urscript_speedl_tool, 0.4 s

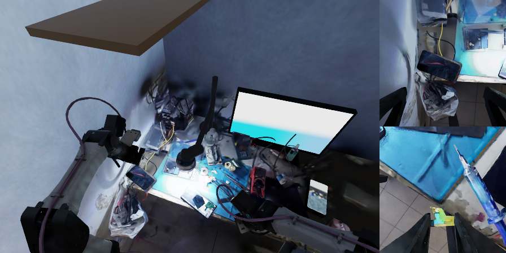R 218 829 245, -4 97 24, 96 -4 29, 27. L -246 639 443, 11 91 39, 96 0 -28, 89. Camera 879, -1 72 69, 100 1 0

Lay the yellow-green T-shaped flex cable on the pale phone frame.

speedl(in_tool([0.020, -0.252, 0.031, -0.02, 0.00, 0.02]), a=5) # right
rq_move(185) # right
speedl(in_tool([0.000, 0.000, 0.000, 0.00, 0.00, 0.00]), a=5) # left
rq_move(0) # left
